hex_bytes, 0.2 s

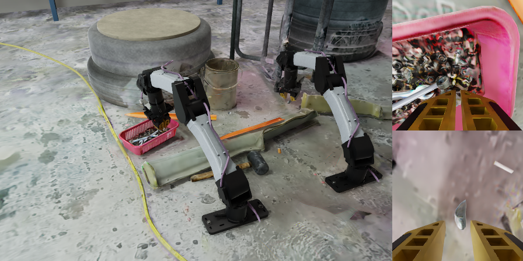R 447 758 1391, 17 94 29, 81 3 -59, 28. L -136 741 1114, 11 98 16, 78 -18 59, 5. Camera 788, 0 56 83, 100 0 0

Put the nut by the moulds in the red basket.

8017F68008017FC7F6B28808800801800800800FFC
